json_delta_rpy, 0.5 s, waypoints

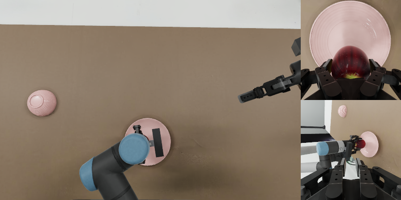R 525 -254 386, -28 77 -58, 20 -54 -82, 21. L 392 30 78, 0 -1 -100, -99 -15 0, 71. Camera 431 1 869, 17 -1 -99, 1 -100 1

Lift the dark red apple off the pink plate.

{"left": {"position": {"x": 12.0, "y": -18.1, "z": 93.6}, "rotation": {"roll": -35.9, "pitch": -5.3, "yaw": 1.9}, "grip": 0.36}}
